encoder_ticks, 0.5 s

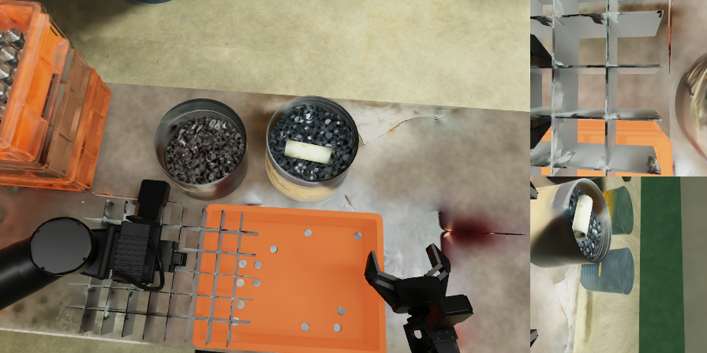R joints 45 -7 -6 -148 -10 27 6, 355 -227 250, 95 15 -27, 14 -99 -2, 107. L joints -78 66 -99 -119 152 36 70, 318 226 177, -1 -1 -100, -5 -100 1, 43. Camera 279 23 960, 27 1 -96, 3 -100 0
2558,1968,1981,370,1940,2356,2115,107,1166,2800,919,691,3777,2458,2848,43

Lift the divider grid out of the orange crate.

2558,1968,1981,370,1940,2356,2115,107,1140,2942,930,847,3635,2714,2661,31
